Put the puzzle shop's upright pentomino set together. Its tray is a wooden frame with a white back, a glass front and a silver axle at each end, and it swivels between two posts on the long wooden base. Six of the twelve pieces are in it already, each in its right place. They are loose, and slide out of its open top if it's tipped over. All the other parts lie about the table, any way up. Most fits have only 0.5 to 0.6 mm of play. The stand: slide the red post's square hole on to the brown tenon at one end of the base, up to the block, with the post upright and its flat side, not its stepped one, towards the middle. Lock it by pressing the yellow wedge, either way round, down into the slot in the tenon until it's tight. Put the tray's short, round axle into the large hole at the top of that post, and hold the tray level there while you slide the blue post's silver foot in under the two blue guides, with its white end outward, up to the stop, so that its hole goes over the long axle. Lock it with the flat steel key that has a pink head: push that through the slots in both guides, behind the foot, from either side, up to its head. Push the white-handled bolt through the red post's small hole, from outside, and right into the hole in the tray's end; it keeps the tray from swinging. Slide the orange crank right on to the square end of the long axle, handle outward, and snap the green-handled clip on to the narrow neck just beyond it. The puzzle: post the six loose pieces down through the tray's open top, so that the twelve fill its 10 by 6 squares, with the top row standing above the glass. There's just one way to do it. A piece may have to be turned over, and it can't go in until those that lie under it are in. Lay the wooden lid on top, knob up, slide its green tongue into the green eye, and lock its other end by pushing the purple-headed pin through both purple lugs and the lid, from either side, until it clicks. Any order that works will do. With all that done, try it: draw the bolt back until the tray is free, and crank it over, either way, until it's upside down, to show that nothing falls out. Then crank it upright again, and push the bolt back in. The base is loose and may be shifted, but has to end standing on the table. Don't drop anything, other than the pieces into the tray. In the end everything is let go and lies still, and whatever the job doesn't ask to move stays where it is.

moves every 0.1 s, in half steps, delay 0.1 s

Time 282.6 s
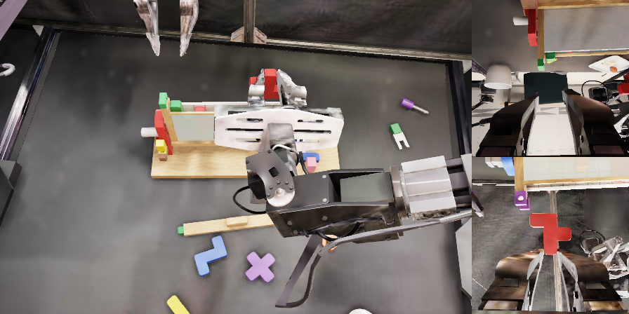C564 R510615336497536593600505502016 L475617346501564423400504502027

R500512504503500494490
R500510502
R500504502
hold
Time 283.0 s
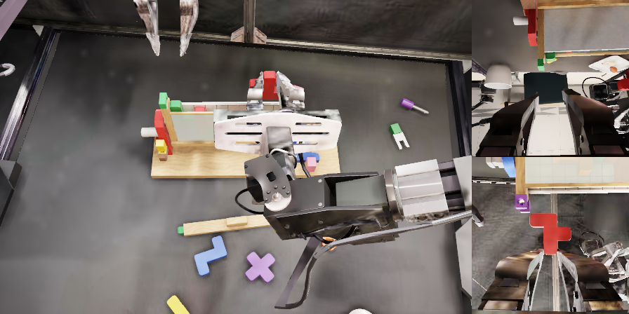C564 R510617337497534594600502503016 L475617346501564423400504502027

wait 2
R502506502
R502514502
R502514500
R502514500
R502516500502498502490
